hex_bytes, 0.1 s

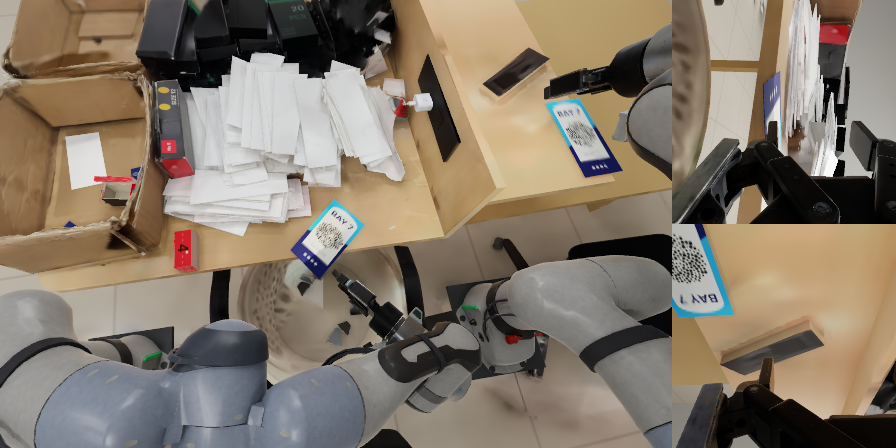R 449 457 431, -6 87 48, -99 2 -15, 88. L 52 799 139, -73 15 67, -11 -99 10, 60. Camera 852, 4 94 34, 100 -5 0

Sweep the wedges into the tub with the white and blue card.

800800800800800800003800800800800800800529
